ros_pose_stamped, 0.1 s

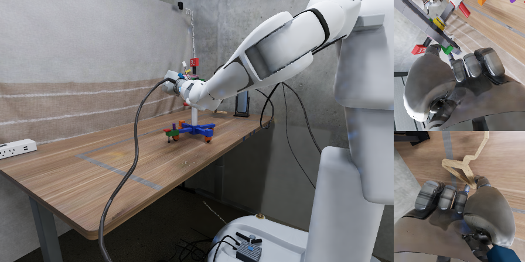R 677 -467 50, -20 -8 -98, -72 68 10, 20, tips -47 -147 232, -45 -174 232, -20 -142 134, 1 -143 131, 21 -149 123. L 535 123 294, 19 -95 -23, 98 20 -2, 21, tips -64 150 218, -63 179 218, -32 149 122, -11 151 120, 9 157 112. Camera -16 916 329, 50 -82 -27, -85 -52 0
right_pose: {position: {x: 0.6774, y: -0.4674, z: 0.0501}, orientation: {x: 0.397, y: -0.911, z: -0.005, w: 0.107}}
right_gripper: {position: 0.0202}
right_thumb: {thumb_x: -0.0472, thumb_y: -0.1473, thumb_z: 0.2319}
right_index: {index_x: -0.0451, index_y: -0.1743, index_z: 0.2320}
right_middle: {middle_x: -0.0199, middle_y: -0.1423, middle_z: 0.1342}
right_ring: {ring_x: 0.0012, ring_y: -0.1429, ring_z: 0.1308}
right_little: {little_x: 0.0209, little_y: -0.1487, little_z: 0.1235}
left_pose: {position: {x: 0.5350, y: 0.1227, z: 0.2941}, orientation: {x: 0.491, y: 0.613, z: -0.396, w: 0.475}}
left_gripper: {position: 0.0207}
left_thumb: {thumb_x: -0.0637, thumb_y: 0.1498, thumb_z: 0.2177}
left_index: {index_x: -0.0629, index_y: 0.1790, index_z: 0.2182}
left_middle: {middle_x: -0.0316, middle_y: 0.1488, middle_z: 0.1222}
left_ring: {ring_x: -0.0107, ring_y: 0.1506, ring_z: 0.1197}
left_little: {little_x: 0.0090, little_y: 0.1565, little_z: 0.1124}

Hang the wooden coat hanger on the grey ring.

right_pose: {position: {x: 0.6852, y: -0.4309, z: 0.0833}, orientation: {x: 0.337, y: -0.934, z: -0.097, w: 0.070}}
right_gripper: {position: 0.0000}
left_pose: {position: {x: 0.5284, y: 0.1436, z: 0.3017}, orientation: {x: 0.493, y: 0.612, z: -0.396, w: 0.475}}
left_gripper: {position: 0.0231}
left_thumb: {thumb_x: -0.0637, thumb_y: 0.1499, thumb_z: 0.2176}
left_index: {index_x: -0.0627, index_y: 0.1786, index_z: 0.2181}
